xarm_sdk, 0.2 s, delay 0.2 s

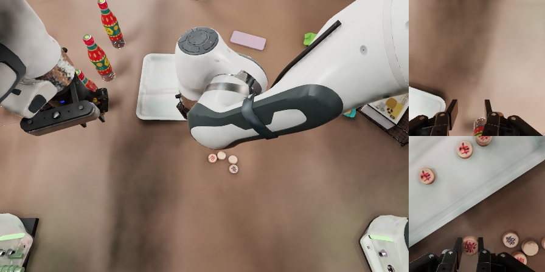R 320 5 53, 2 1 -100, -55 -83 -2, 24. L 276 266 178, 3 0 -100, -33 94 -1, 41. Camera 0 0 700, 41 -2 -91, 0 -100 2
right.set_servo_cartesian([319.7, 5.1, 53.4, -178.9, -0.6, -33.4])
right.set_gripper_position(230)
left.set_servo_cartesian([276.4, 265.7, 178.3, -179.4, 1.6, -160.6])
left.set_gripper_position(395)

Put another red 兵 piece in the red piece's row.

right.set_servo_cartesian([387.0, -11.4, 59.8, -180.0, 0.2, -54.7])
right.set_gripper_position(4)
left.set_servo_cartesian([271.4, 263.7, 174.6, -179.8, 0.1, -163.2])
left.set_gripper_position(399)
